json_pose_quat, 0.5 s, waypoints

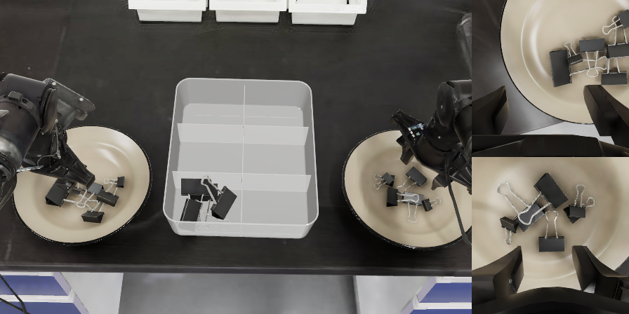R 486 -289 63, 16 -6 -99, 76 65 8, 50. L 434 313 122, 15 18 -97, -44 -87 -23, 69. Camera 3 18 853, 53 1 -84, 2 -100 1
{"right": {"position": [0.486, -0.289, 0.063], "rotation": [0.084, 0.418, 0.905, 0.005], "gripper": 0.050}, "left": {"position": [0.434, 0.313, 0.122], "rotation": [0.106, -0.965, 0.235, -0.054], "gripper": 0.069}}

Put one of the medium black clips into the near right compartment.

{"right": {"position": [0.490, -0.287, 0.043], "rotation": [0.083, 0.417, 0.905, 0.001], "gripper": 0.051}, "left": {"position": [0.438, 0.303, 0.104], "rotation": [0.147, -0.748, 0.646, 0.038]}}
